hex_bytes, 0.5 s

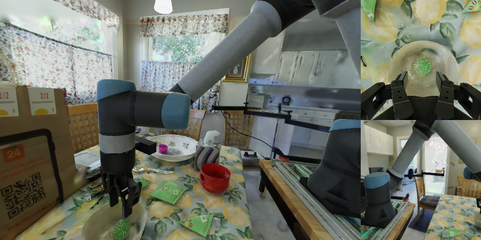R -132 294 312, 1 100 0, 82 -1 -58, 48. Camera 395, 1 21 98, 100 -7 0

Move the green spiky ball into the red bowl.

7F282EA5C8008008006F7
